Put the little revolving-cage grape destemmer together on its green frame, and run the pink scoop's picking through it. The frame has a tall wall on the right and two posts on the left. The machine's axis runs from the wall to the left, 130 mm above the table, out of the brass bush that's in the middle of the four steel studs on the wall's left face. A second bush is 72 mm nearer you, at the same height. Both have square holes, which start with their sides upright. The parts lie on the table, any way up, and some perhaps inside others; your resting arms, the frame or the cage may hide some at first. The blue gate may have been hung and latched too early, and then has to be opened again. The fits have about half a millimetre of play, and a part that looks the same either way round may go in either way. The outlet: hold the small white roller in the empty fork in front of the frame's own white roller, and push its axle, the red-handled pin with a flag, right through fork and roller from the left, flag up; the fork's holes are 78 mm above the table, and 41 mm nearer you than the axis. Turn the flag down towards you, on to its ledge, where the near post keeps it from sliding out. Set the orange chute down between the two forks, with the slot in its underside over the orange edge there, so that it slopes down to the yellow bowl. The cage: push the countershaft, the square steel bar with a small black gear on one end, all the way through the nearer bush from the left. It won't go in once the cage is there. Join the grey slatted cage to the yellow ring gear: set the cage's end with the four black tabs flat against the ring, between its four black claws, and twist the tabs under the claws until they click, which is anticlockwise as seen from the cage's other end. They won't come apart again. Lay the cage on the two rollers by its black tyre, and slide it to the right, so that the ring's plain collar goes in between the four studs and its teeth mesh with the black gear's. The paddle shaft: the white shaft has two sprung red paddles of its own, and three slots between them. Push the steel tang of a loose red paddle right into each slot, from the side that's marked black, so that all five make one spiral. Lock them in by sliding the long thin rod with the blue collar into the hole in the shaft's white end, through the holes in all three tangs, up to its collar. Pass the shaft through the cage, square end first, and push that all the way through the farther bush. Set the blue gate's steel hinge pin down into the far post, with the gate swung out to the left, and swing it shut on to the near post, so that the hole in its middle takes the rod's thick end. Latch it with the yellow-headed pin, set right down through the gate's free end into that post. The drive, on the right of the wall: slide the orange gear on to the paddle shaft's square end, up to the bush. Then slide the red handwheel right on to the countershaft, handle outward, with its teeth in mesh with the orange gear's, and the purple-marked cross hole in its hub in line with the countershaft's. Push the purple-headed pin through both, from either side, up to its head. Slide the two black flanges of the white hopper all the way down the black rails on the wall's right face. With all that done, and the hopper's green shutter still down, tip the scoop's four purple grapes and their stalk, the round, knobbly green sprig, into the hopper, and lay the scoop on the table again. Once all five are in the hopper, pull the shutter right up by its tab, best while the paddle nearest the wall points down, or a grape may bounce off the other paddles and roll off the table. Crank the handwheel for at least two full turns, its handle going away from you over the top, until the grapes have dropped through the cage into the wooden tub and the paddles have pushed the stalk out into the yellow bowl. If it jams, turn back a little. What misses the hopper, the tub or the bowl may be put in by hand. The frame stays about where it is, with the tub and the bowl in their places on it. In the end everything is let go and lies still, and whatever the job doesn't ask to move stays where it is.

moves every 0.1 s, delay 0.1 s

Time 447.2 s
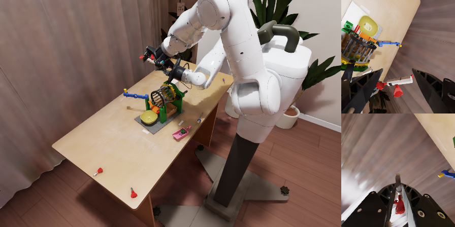C545 R480645498415493553457567440010e583606511 L471633472445573539421439501074e532538387

L490513482497502498500
L489513481497501498500
L488517477495503498500
L484520471495502498500
L490513481497501499500
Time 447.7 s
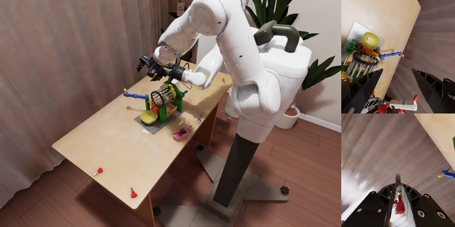C545 R480645498415493553457567440010e583606511 L464641460449578536419442510074e527540383

L490513481496501499500
L488516477495503498500
L483519472495503498500
L488512482497501499500
L489512482497501499500
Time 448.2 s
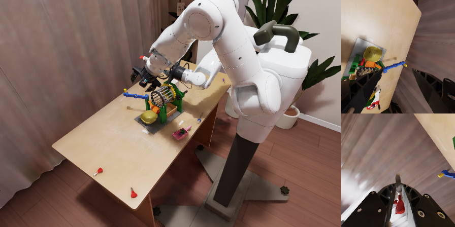C545 R480645498415493553457567440010e583606511 L458649448453582531418446518074e523542380

L486515478496503498500
L482519471495502498500
L488512482496501499500
L489512482496501499500
L486514478496503499500e489508494
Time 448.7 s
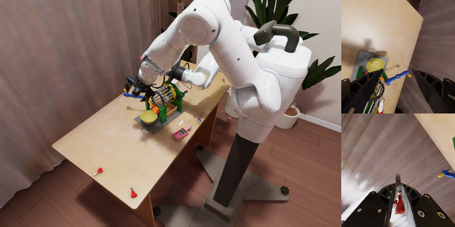C545 R480645498415493553457567440010e583606511 L452656438456586527418450526074e519545379

L483519471495503498500e487510494
L489512482497501499500
L488512482496501499500
L486515477495503499500
L483519471495502498500
